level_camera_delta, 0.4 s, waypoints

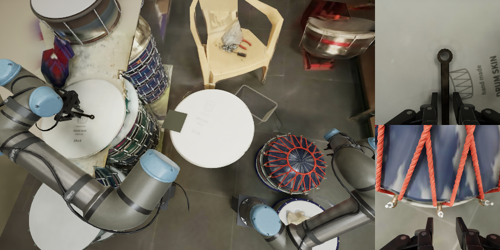R 856 1246 198, -15 99 4, -28 -8 96, 34. L -542 663 292, 0 100 0, -26 -1 -97, 23. Camera 1541, -8 94 32, 100 8 0

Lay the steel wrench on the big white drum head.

R500500500500500500499 L500488500500500500511
